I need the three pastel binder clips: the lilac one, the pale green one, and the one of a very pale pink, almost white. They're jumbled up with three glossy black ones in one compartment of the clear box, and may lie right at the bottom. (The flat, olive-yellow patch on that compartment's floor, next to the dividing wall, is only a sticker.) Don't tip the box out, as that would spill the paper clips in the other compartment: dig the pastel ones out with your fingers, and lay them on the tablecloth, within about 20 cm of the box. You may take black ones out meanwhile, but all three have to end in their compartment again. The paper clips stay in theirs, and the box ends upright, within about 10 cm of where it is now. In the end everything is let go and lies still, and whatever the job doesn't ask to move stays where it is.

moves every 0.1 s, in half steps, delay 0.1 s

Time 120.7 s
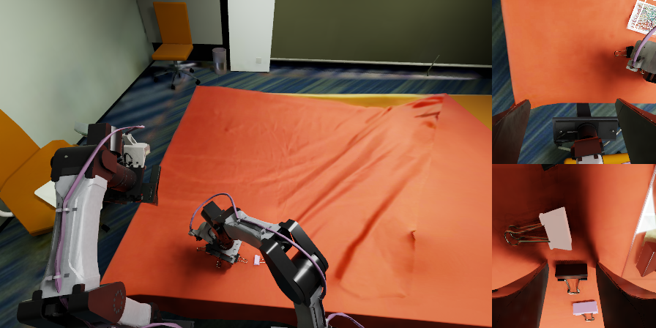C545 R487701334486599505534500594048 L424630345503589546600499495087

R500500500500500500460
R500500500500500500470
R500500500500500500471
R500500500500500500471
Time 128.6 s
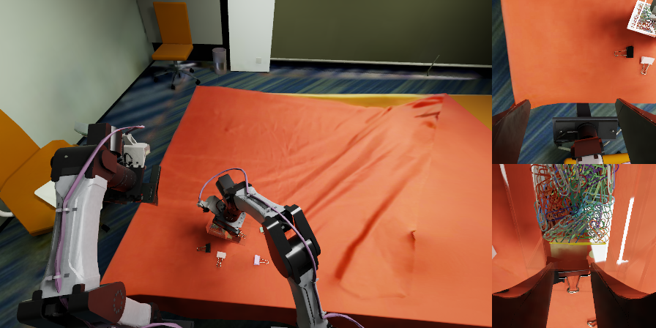C545 R487697357472596505534505594036 L424630345503589546600499495087

R498494502
R498496502
R498498502
R498498502
R495472509
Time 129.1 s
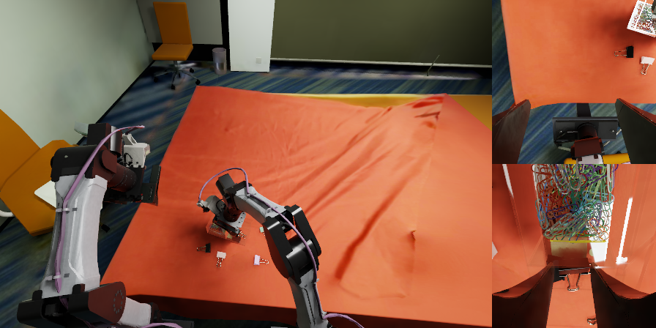C545 R487697356472596505534505594036 L424630345503589546600499495087

R490448514
R483414519505492503511
R481398517509484505511
R463422494509476505507
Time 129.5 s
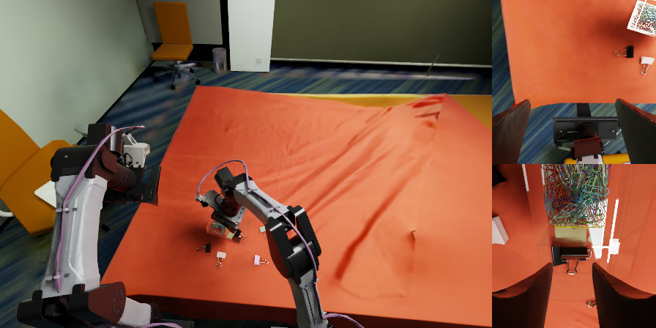C545 R487687357473596504533505594043 L424630345503589546600499495087

R443446475511470504500
R437466464509468503500
R434482454507468503500
R434492456509470503500
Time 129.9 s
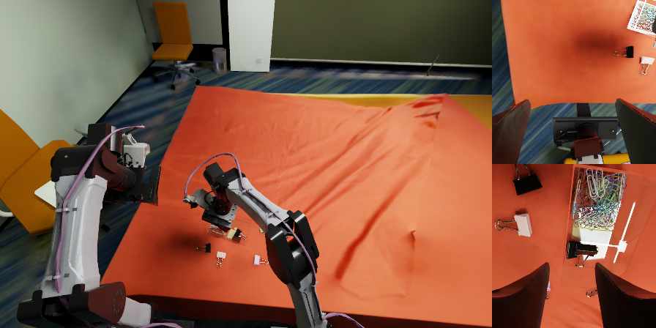C545 R481679353472596503522503598046 L424630345503589546600499495087

R438496453507472503500
R443514459506474501500
R452530469504478501500
R464540476502480500500
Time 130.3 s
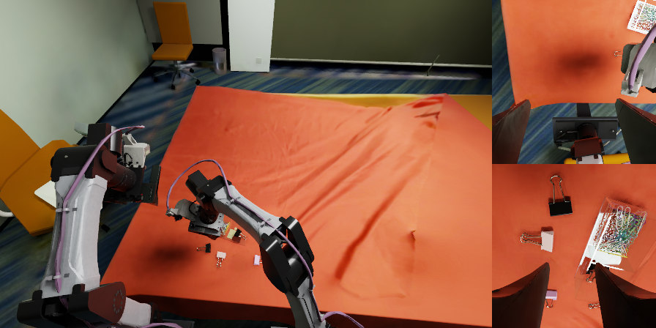C545 R469678345470595502505499600046 L424630345503589546600499495087

R472540478502484498500
R480542487500488498500
R489544492499492496500
R493544497
